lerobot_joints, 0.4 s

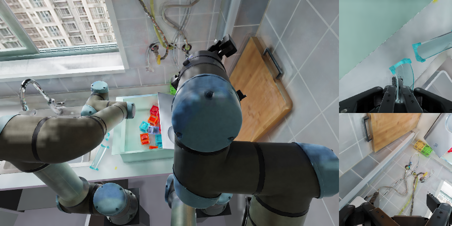R joints 82 -140 86 -96 -94 -40, 200 -124 921, 84 -18 -51, -18 79 -58, 88. L joints 80 -81 126 -121 -81 -57, 400 320 242, -22 20 -96, -70 65 29, 5. Camera -171 -22 1266, 54 -3 -84, -9 -100 -2
{"right_j1.pos": 82.3, "right_j2.pos": -140.1, "right_j3.pos": 86.2, "right_j4.pos": -96.2, "right_j5.pos": -94.2, "right_j6.pos": -39.7, "right_grip.pos": 100, "left_j1.pos": 80.3, "left_j2.pos": -80.8, "left_j3.pos": 125.7, "left_j4.pos": -121.0, "left_j5.pos": -81.2, "left_j6.pos": -57.2, "left_grip.pos": 5}

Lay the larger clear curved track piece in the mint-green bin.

{"right_j1.pos": 82.3, "right_j2.pos": -140.1, "right_j3.pos": 86.2, "right_j4.pos": -96.2, "right_j5.pos": -94.2, "right_j6.pos": -39.7, "right_grip.pos": 100, "left_j1.pos": 78.6, "left_j2.pos": -92.5, "left_j3.pos": 119.3, "left_j4.pos": -103.5, "left_j5.pos": -80.5, "left_j6.pos": -54.3, "left_grip.pos": 0}
